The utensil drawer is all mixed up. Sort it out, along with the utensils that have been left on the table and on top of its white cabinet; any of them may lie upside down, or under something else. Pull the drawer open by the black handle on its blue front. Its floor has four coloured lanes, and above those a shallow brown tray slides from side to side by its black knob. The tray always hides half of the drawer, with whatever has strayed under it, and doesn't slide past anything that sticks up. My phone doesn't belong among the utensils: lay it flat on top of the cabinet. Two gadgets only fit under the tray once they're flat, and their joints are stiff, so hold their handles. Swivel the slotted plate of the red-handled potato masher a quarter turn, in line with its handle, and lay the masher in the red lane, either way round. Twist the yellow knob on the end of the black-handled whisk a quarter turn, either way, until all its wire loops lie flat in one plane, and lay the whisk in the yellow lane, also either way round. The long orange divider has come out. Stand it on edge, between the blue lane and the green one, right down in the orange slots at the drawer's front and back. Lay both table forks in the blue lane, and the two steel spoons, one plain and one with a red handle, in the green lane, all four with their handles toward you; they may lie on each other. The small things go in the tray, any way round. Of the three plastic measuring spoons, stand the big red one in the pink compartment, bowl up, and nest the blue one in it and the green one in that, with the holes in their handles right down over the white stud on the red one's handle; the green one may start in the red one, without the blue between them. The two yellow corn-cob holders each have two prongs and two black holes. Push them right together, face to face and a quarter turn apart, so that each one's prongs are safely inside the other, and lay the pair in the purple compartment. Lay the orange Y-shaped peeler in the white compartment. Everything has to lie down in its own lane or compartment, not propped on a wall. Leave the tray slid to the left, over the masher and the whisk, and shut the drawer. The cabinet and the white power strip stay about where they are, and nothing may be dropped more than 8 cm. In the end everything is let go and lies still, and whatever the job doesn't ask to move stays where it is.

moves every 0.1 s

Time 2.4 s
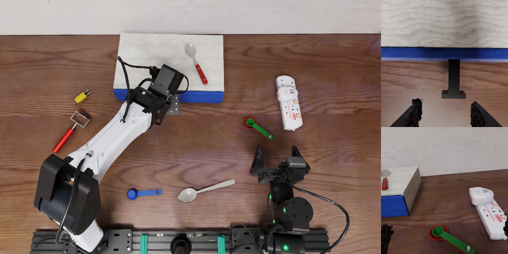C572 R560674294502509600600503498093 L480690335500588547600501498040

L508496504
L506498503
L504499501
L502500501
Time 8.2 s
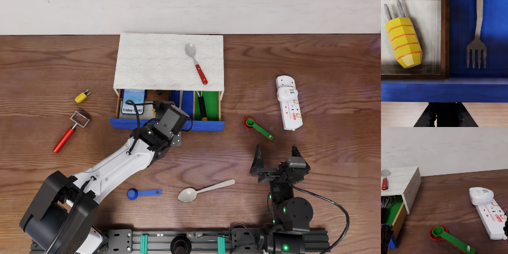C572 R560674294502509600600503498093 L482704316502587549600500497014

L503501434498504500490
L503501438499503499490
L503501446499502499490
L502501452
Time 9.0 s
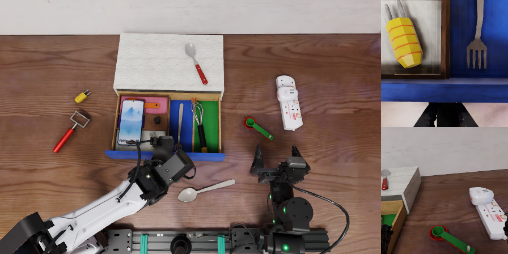C572 R560674294502509600600503498093 L481704290501587549600500497014

L501501487
L501501487
L501501487
L501501487
L501501487
L501501487
L501501487
L501501487
L500502489498499499526
L500503491498499500526
L502498495499500498519
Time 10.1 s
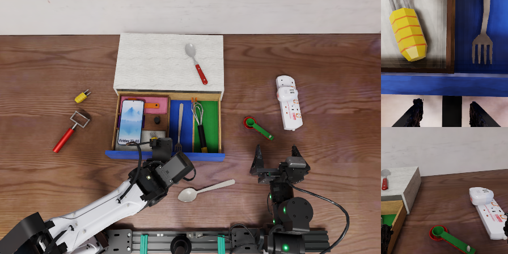C572 R560674294502509600600503498093 L480705288499588548600502498038

L505491499501501496500
L509483503503501494500
L513474505505501492500
L510465508504501492500
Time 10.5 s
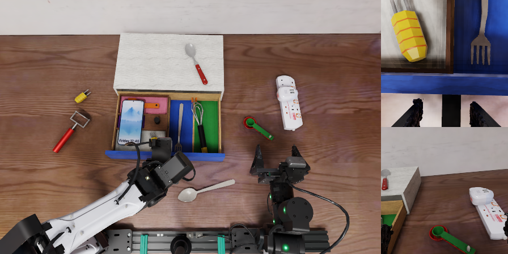C572 R560674294502509600600503498093 L480704288500588548600501499039

L507459511503501494500
L494462518500501497500
L479469522498502501500
L468475534498503502500
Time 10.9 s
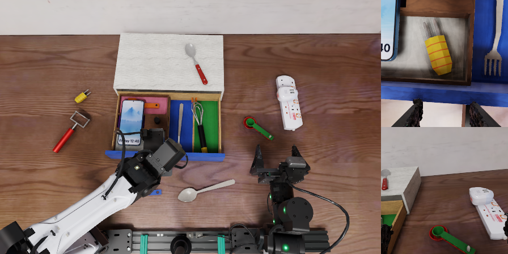C572 R560674294502509600600503498093 L475697292497589545600503502039

L467477544500506500500
L467477554502508497500
L469480557504509497500
L476482553504510497500
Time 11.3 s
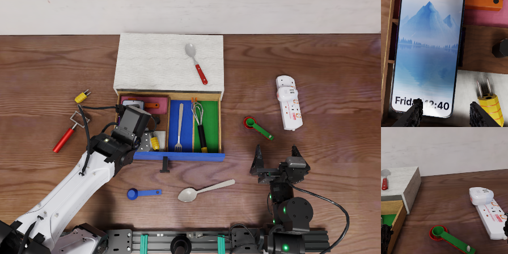C572 R560674294502509600600503498093 L459693308495589545600503506039

L482482546505511498500
L492481535505510497500
L499482526505509497500
L506484516504507497500
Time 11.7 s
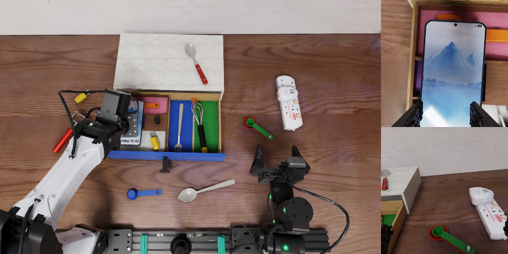C572 R560674294502509600600503498093 L451692319497588546600503502039

L508486511504506498500
L508487509504504498500
L508487509504504497500
L508487509504503497500
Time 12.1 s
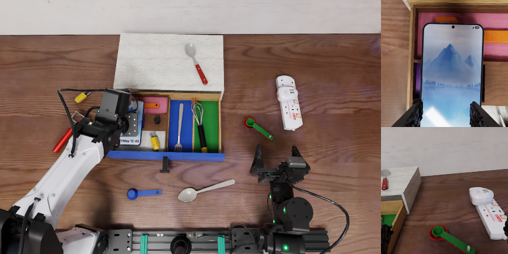C572 R560674294502509600600503498093 L451691319498588547600503499039

L507487509504503497500
L506489507503502498500
L504493504
L502496502
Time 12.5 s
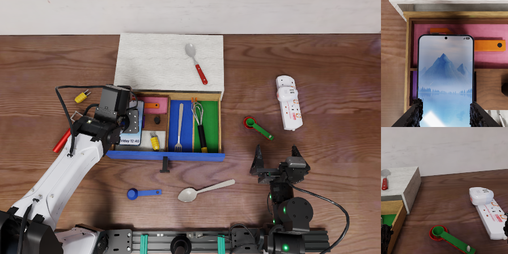C572 R560674294502509600600503498093 L453689321501587549600501497039

L501498501
hold
hold
hold
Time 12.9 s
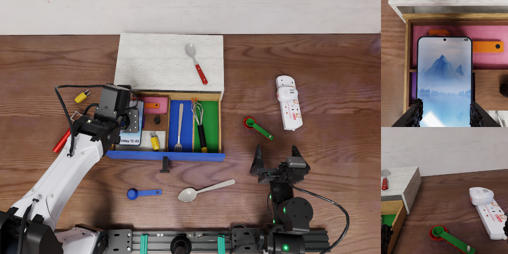C572 R560674294502509600600503498093 L453689322501587549600501497039

hold
L498512495497500501540
L495524490495500502540
L495534491495500501525
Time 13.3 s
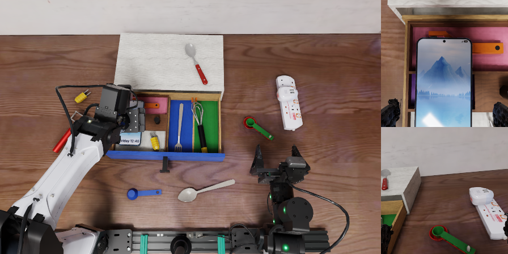C572 R560674294502509600600503498093 L453690322501587550600500497080

L495542490495499501507
L495540492496499501500
L496535493497499501500
L496528494498499501500
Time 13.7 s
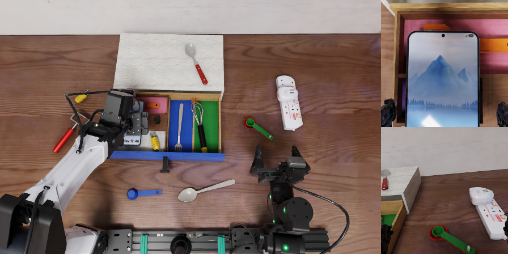C572 R560674294502509600600503498093 L453698323502586551600500497084

L496524493
L496520492497499501500
L496517493
L496515491497499500500
